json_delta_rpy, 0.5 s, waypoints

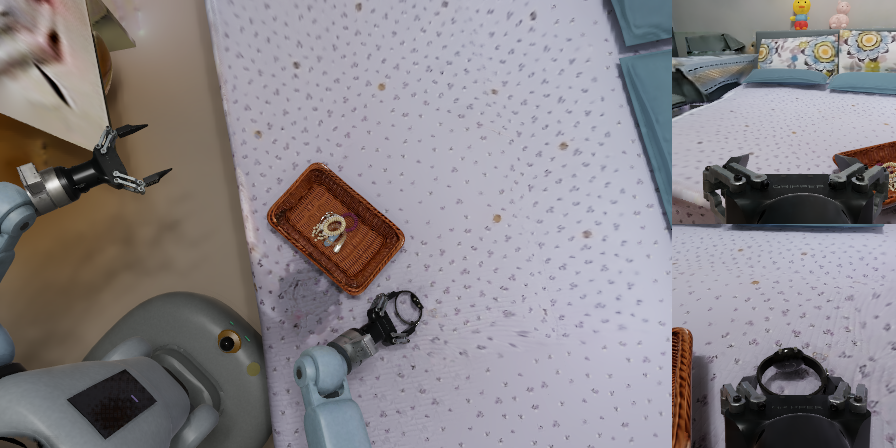R 539 -283 29, 76 -23 -60, -32 -95 -3, 80. L 419 325 248, 92 -27 -29, -29 -96 0, 104. Camera 453 -126 1166, 10 9 -99, 68 -73 0

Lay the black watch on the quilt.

{"right": {"position": {"x": -0.3, "y": 0.8, "z": -5.9}, "rotation": {"roll": 0.0, "pitch": 0.3, "yaw": 0.0}, "grip": 0.67}}
